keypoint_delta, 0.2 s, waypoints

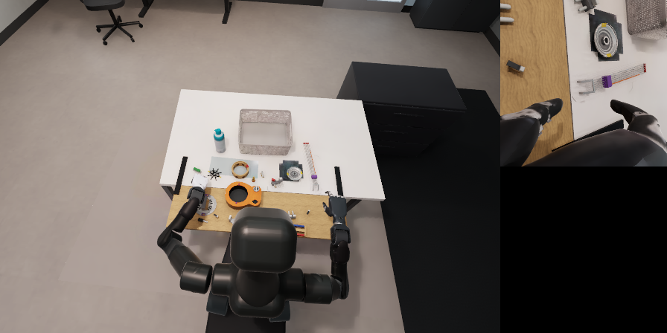R 394 1110 485, -27 72 64, 12 -63 76, 46, tips -17 88 169, -16 155 178, -33 104 137, -39 104 115, -53 104 115. L -251 1252 610, -1 100 -5, 28 5 96, 48, tips 42 101 150, 42 172 146, 50 116 106, 63 116 91, 86 113 82. Camera 1286, 2 86 52, 100 -2 0

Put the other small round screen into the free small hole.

R500500501500502495501497502t500501500i500499500 L498515499504500504502498492t500500500i500500500
